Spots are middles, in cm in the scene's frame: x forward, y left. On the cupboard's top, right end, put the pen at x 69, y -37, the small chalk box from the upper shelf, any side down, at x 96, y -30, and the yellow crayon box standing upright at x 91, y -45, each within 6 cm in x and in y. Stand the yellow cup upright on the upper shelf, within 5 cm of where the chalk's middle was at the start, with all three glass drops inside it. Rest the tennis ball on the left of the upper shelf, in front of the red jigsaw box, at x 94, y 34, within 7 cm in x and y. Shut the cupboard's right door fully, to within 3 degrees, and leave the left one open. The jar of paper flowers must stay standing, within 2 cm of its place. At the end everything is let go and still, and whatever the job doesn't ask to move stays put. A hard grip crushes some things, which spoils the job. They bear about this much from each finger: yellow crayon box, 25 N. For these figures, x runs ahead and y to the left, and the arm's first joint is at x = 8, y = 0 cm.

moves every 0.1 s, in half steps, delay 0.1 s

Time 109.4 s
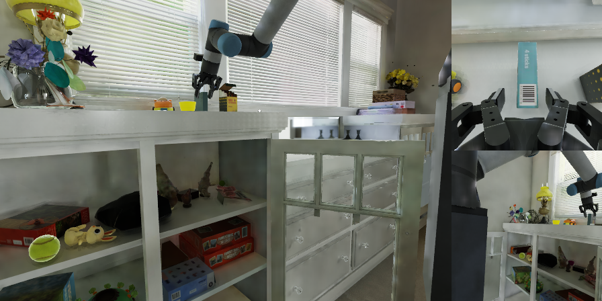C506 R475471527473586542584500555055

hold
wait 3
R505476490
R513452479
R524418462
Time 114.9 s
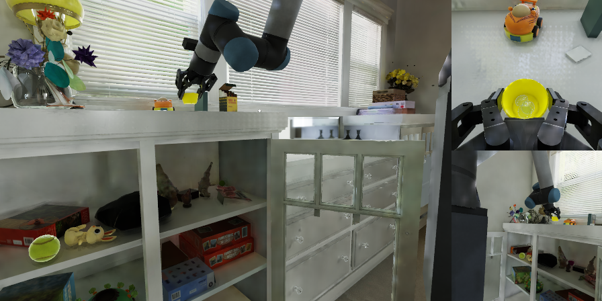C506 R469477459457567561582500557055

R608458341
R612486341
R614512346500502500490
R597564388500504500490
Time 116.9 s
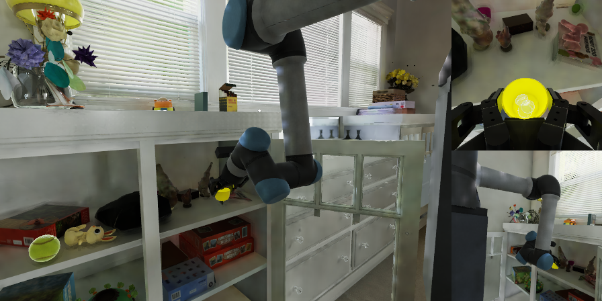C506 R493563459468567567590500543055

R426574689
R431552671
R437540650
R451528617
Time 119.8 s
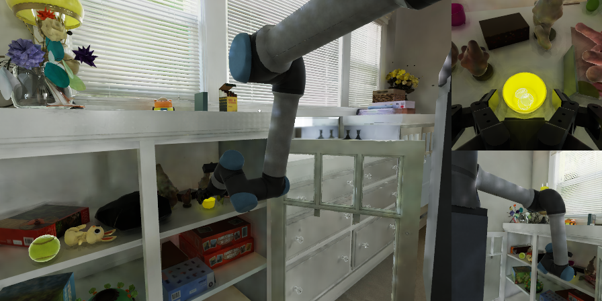C506 R482579491469568567590500543072

R645424381
R671430377502498502500
R685434378504494500500
R691422388512480497500
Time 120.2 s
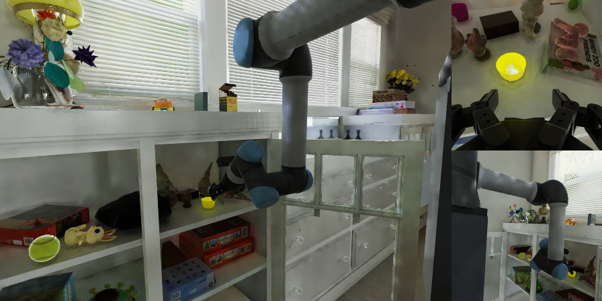C506 R498572476469568566590500543072

R694408397518466495500
R687388418529444490460
R680372434537426488460
R669358451545412485460
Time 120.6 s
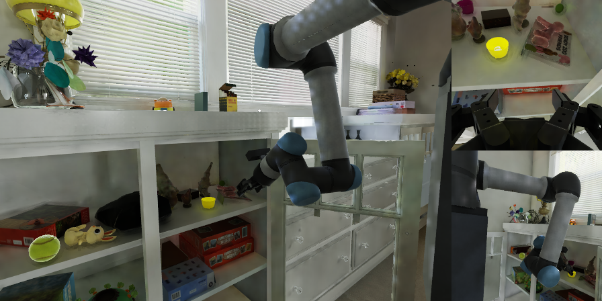C506 R521563464461565565584495554072

R662350462551402483490
R652350470553402485460
R621376478543422489460
R615382481541424489468
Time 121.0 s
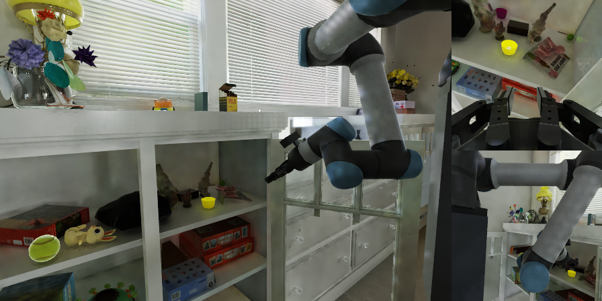C506 R540548458442558557558479579032

R595400486536438492468
R595402486536438492474
R581414487530446494487
R587414486532442492500
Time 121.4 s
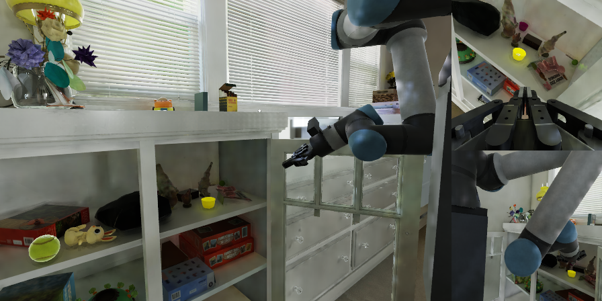C506 R552536456430553547532465588002

R577420485528450492500
R585418485529444490500
R575422483528450492500
R587414480529442490499
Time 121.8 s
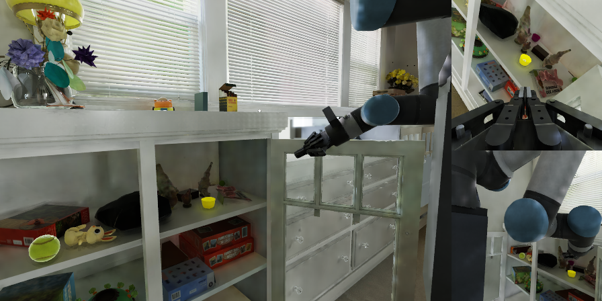C506 R562528455422551536510454588001

R575422481526448492499
R595406478531436490499
R613390477537424488499
R634384499541416485499
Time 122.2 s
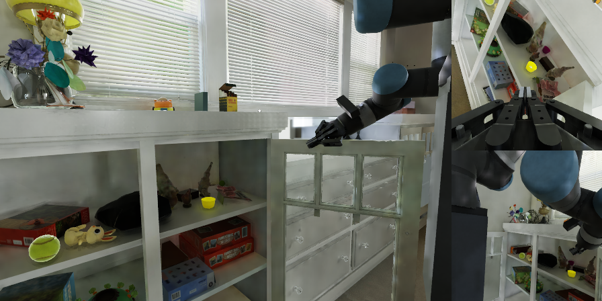C506 R572519453417551523488445582001

R650380523543414485499
R645402569535428488499
R635426612528446492499
R615454637518466495499
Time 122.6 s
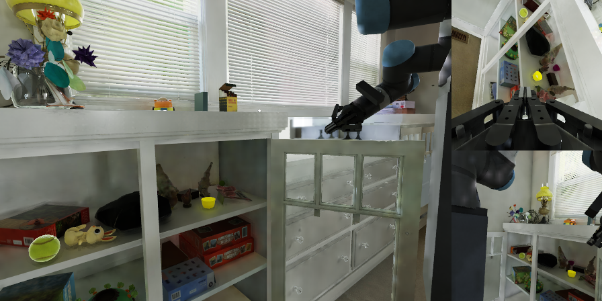C506 R588507456416554503460434564001

R598476652510482497499
R577502643506490498499
R562520630
R540552590
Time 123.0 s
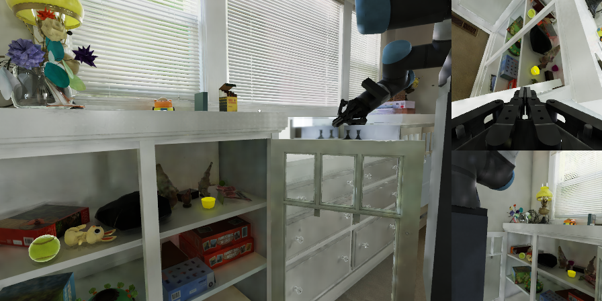C506 R601503473417555498453432556001

R524576555
R507594522
R496602498
R491590489
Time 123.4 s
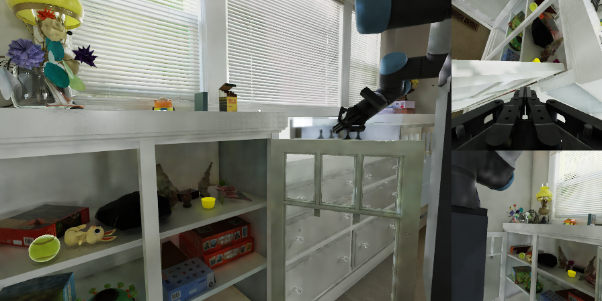C506 R605511481417556497452431555001

R491576487
R493552488
R495534492
R496518494
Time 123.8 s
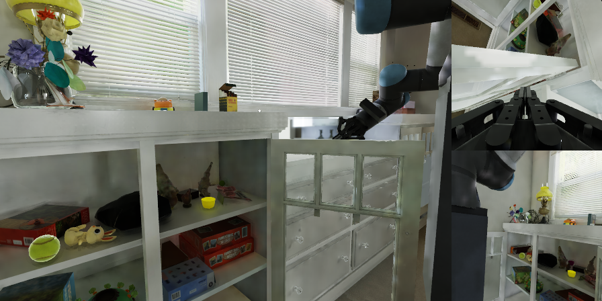C506 R604520480417556497452431555001

R498510496
R498506498
R498504498
hold
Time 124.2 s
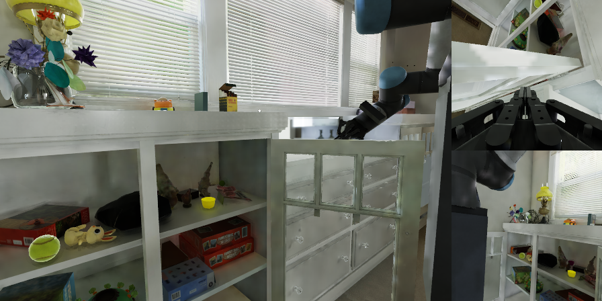C506 R604522479417556497452431555001

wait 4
R497498492498504500499
R493498484496506498499
R491498479496510498499
R490496477496512496499
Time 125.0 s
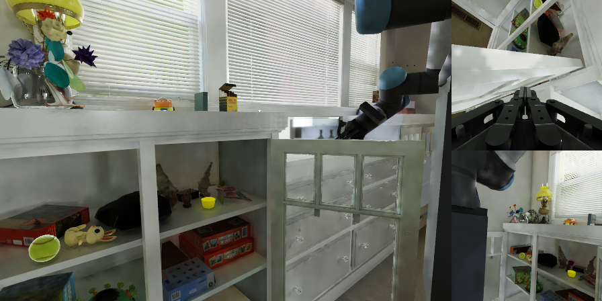C506 R603523478417556497452432556001

R492496474496514496499
R492494474496514496499
R490494473496516496499
R490494471494516496499
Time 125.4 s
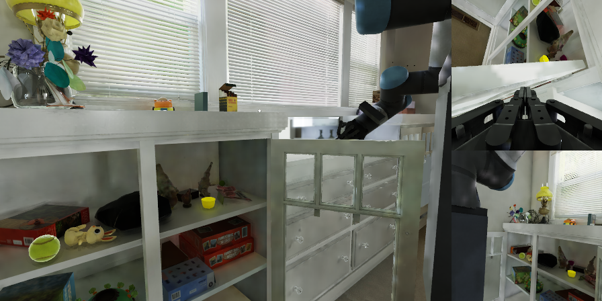C506 R601523475418557500454434560001

R484494463492520495499
R479492455492522495499
R468492444490528493499
R460492434488534493499
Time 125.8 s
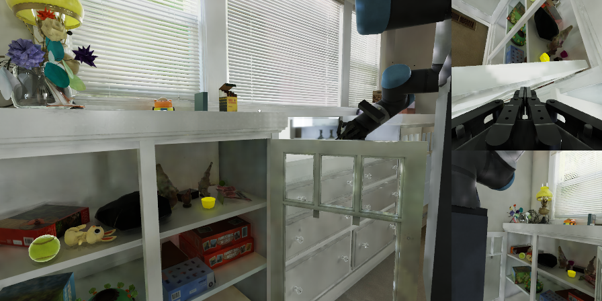C506 R599523470419558504458437565001

R443492423484540493499
R432492414481546491499
R414492409477550491499
R402492406476554494499
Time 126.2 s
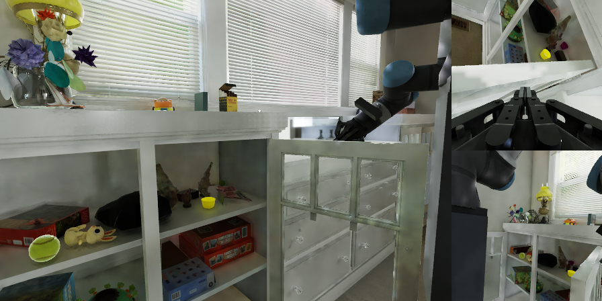C506 R593523461422562512466443575001

R388492411476556494499
R376492416474556496499
R365492424474556498499
R359490433474556500499
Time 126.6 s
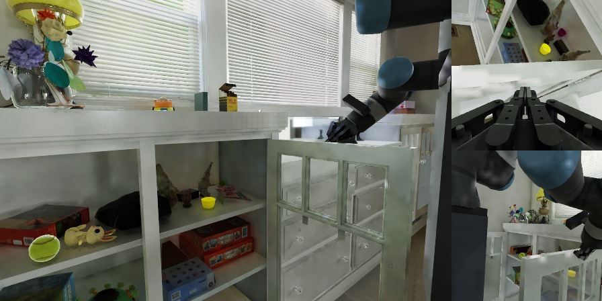C506 R580523450428566523483452586001

R352490445476556502499
R349492454476554504499
R344492468476554506499
R342492478476552506499
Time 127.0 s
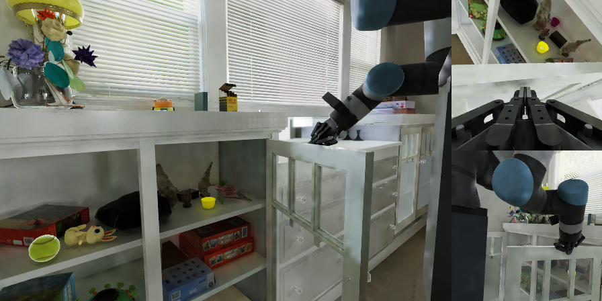C506 R563523443435569531504462592001

R341494492478552507499
R340494504479550509499
R343496520481550509499
R344496532481548511499
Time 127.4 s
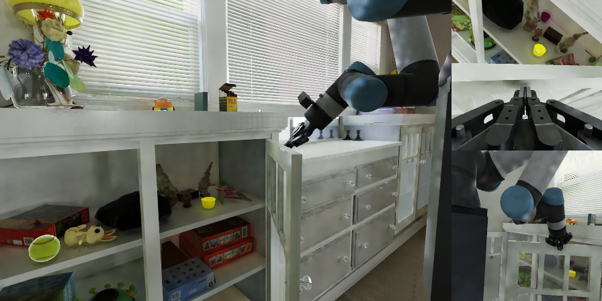C506 R544522442441572537524472593001

R349496546481546513499
R353496555483546513499
R364494565485542513499
R374494572485540513499
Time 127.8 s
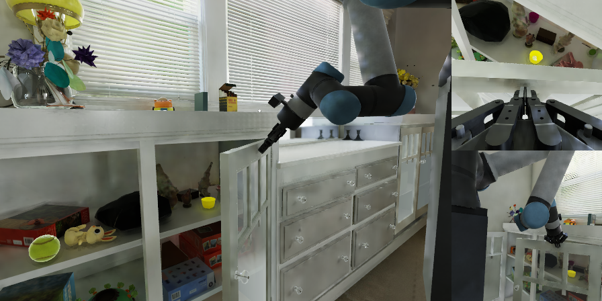C506 R526523446446573542543481588001

R390492573487536513499
R404492572489532513499
R420492567491526511499
R434492562493522510499
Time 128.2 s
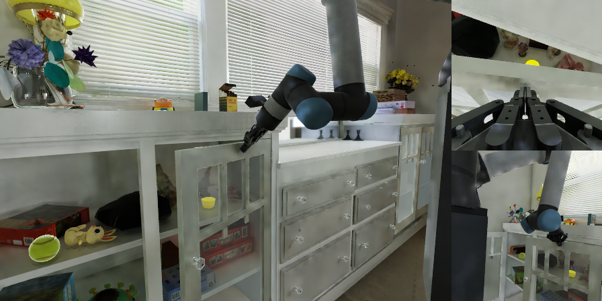C506 R513523454449573546557489581001

R447492553495518508499
R459494545496514506499
R470494534498510506499
R478494527498508504499
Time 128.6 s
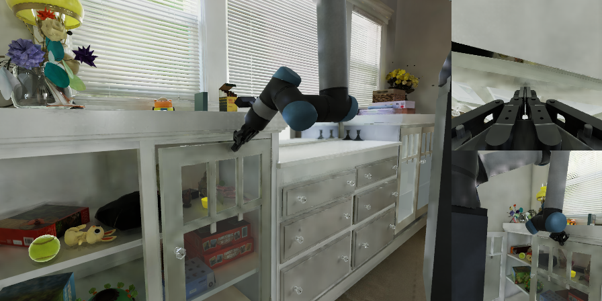C506 R506523460451573548564493577001

R485494519
R491496513
R495496508
R496496506
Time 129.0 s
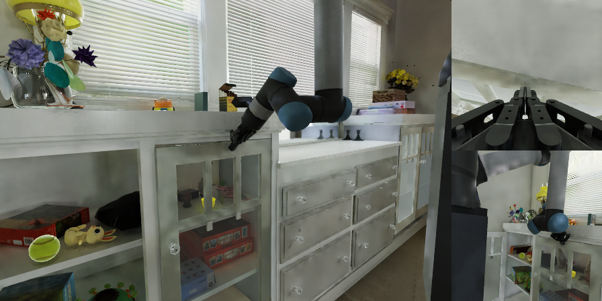C506 R505522462451572549566494575001

R498496504
R498496504
R498496502
hold
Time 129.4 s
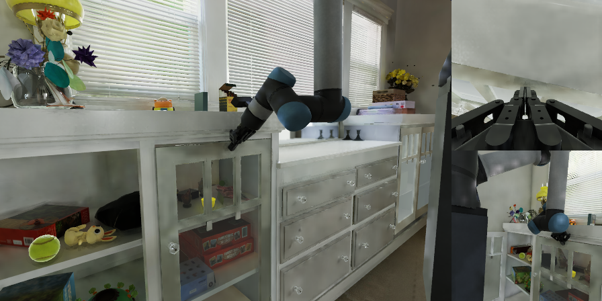C506 R504522463451572549566495575001

hold
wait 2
R513500481
R526500464
R546500437500500500540
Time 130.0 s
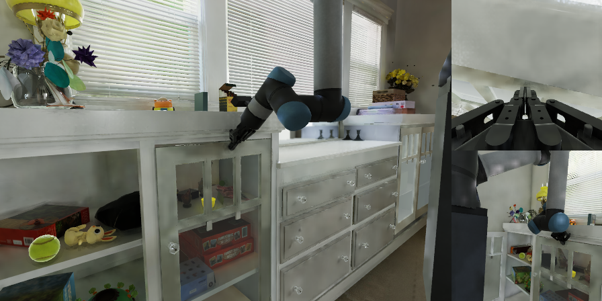C506 R504522463451572549566495575001

R563500414500500500540
R568502407500500500540
R568502405500500500540
R557504422500500500540
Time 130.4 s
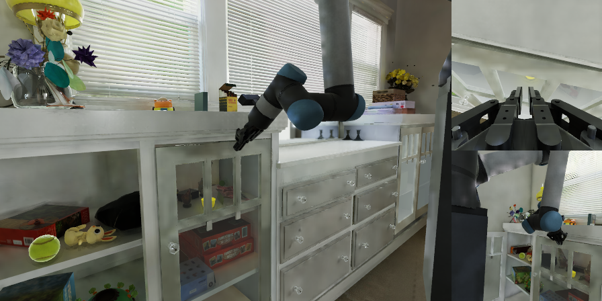C506 R510521454451572549566494575018

R546504437500500500540
R533504458498500500540
R522504473498500500540
R513504483498500500539
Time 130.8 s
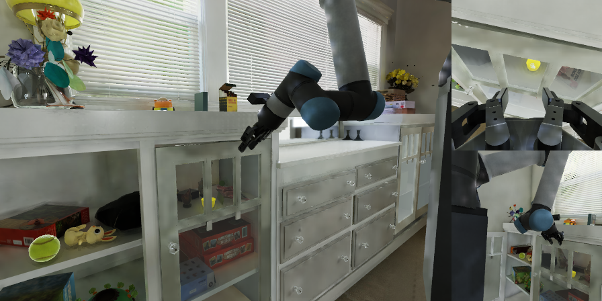C506 R516521446450572549566494575052

R507504492498502500526
R506506494498502500511
R506506496
R504506498
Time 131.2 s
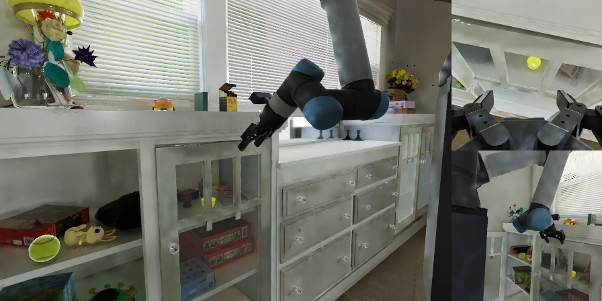C506 R517521445450572549566494575084

R504504498
hold
hold
hold
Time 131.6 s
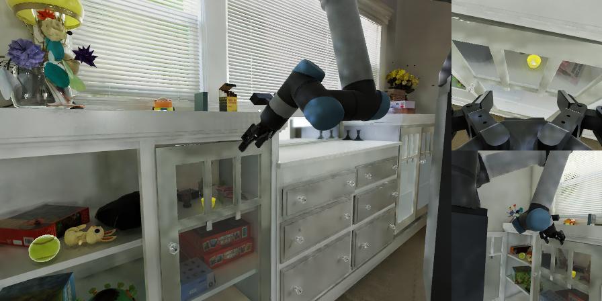C506 R517522445451572549566495575085

hold
hold
hold
hold
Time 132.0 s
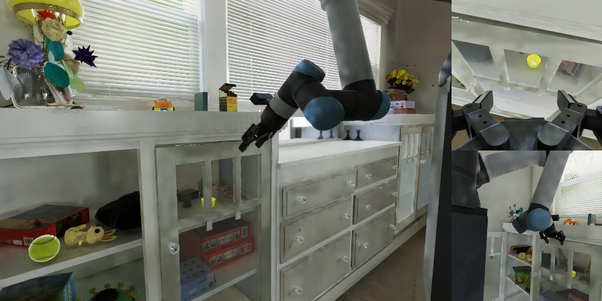C506 R517522445451572549566495575085

hold
hold
hold
hold
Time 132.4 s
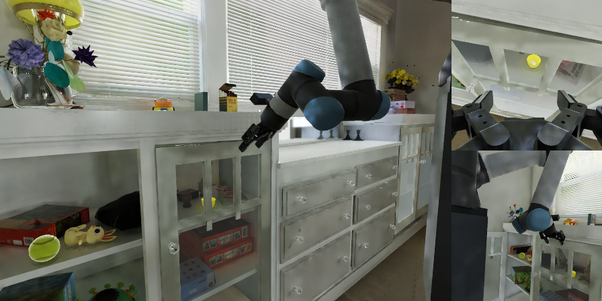C506 R517522445451572549566495575085

hold
hold
hold
hold
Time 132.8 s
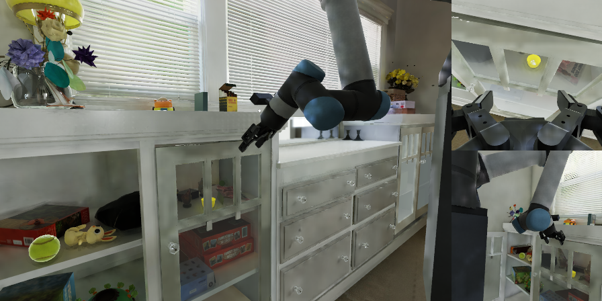C506 R517522445451572549566495575085

done
